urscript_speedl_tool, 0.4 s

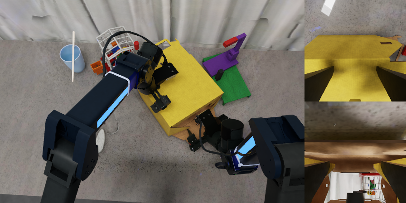R 154 842 259, -41 65 64, -84 1 -54, 84. L -9 736 337, 21 97 13, -53 0 85, 84. Camera 873, -2 92 39, 100 2 0

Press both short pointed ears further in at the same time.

speedl(in_tool([-0.039, -0.001, 0.051, 0.01, -0.08, 0.01]), a=5) # right
rq_move(0) # right
speedl(in_tool([0.000, 0.000, 0.000, 0.00, -0.02, 0.00]), a=5) # left
rq_move(0) # left
